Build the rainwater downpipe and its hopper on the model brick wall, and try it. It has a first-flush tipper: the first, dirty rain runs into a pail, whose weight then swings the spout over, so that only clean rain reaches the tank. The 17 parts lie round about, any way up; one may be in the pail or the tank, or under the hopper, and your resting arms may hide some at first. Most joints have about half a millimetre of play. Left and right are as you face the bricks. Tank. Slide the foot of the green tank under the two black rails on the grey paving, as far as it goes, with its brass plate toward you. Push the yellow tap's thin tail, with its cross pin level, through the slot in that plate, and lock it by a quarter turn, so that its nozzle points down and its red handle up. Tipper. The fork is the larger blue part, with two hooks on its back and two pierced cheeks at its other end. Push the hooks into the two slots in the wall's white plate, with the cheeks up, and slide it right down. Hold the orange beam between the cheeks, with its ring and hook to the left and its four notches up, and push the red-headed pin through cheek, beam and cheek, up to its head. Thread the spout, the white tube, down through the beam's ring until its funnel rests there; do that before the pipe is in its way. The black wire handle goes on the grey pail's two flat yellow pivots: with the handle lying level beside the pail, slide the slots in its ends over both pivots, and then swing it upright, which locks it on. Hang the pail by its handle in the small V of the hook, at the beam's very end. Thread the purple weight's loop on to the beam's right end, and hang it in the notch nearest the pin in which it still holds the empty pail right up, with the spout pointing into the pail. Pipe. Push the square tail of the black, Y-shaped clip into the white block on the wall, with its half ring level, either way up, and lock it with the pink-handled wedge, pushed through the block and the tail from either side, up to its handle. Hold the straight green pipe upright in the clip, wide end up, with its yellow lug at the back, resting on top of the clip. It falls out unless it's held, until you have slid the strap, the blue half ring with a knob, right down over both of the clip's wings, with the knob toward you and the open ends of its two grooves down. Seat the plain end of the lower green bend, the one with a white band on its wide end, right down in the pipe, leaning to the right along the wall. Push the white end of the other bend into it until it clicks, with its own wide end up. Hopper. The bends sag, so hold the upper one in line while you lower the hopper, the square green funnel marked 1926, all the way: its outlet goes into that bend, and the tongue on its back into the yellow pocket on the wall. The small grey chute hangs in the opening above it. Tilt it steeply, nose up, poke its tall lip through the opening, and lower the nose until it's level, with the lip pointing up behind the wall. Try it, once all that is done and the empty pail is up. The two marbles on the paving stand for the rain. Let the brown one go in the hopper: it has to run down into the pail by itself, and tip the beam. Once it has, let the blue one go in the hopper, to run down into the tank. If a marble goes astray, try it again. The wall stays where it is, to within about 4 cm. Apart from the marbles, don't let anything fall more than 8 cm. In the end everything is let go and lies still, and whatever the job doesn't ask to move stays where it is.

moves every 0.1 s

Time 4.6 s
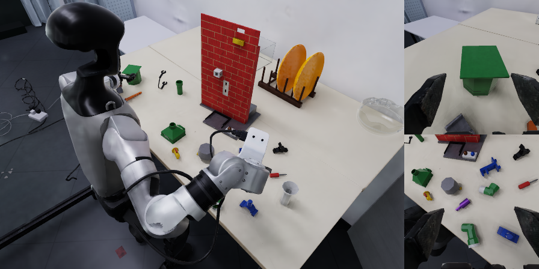C546 R525634354503567574593526473085e486609302 L419655490524529593597501475080e403650404

L507499500503499499500
L508497499
L509497498
L509498497
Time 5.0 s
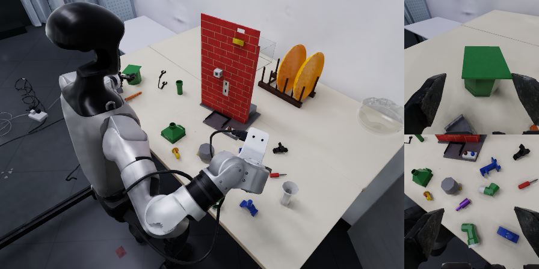C546 R525634354503567574593526473085e486609302 L419656491521528594597500478080e404651403

L509498497
L507497498
L504498499
L502499499
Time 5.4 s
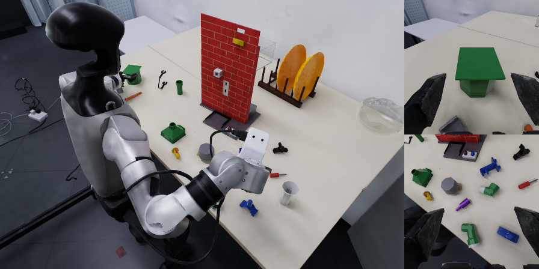C546 R525634354503567574593526473085e486609302 L421655490523527593597500476080e404651403

hold
hold
hold
hold
L502503505
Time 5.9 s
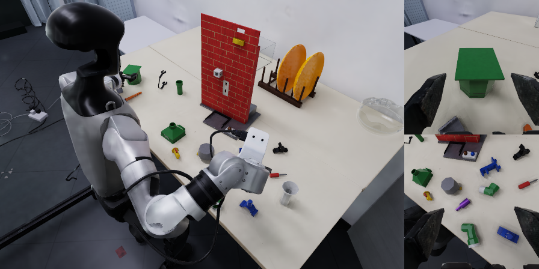C546 R525634354503567574593526473085e486609302 L421655490523526594597500476080e404651404

L503505511499499500500
L503508515
L503507516
L502508516
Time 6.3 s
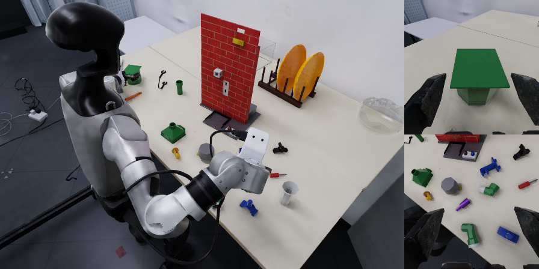C546 R525634354503567574593526473085e486609302 L422657495523527593597500476080e406651407

L502507515
L501504510
L501501505
L501499502501500500460
